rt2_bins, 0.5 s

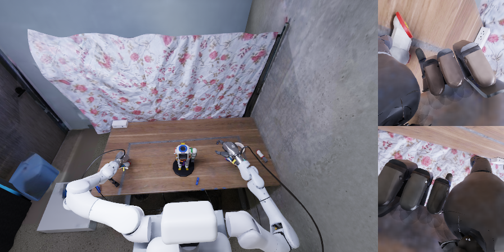R 523 -238 273, 48 49 -73, -88 24 -41, 44, tips -49 -128 238, -48 -183 242, -20 -140 138, -1 -142 133, 16 -149 128. L 554 504 49, 13 52 -84, 99 -10 10, 43, tips -88 136 214, -88 192 219, -43 152 124, -25 150 119, -8 162 111. Camera -118 13 1284, 65 -4 -76, -6 -100 1

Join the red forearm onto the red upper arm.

0 128 128 128 128 128 128 128 128 128 128 128 128 128 128 128 128 128 128 128 128 128 128 128 131 118 128 128 128 138 128 128 128 128 128 128 128 128 128 128 128 128 128 128 128
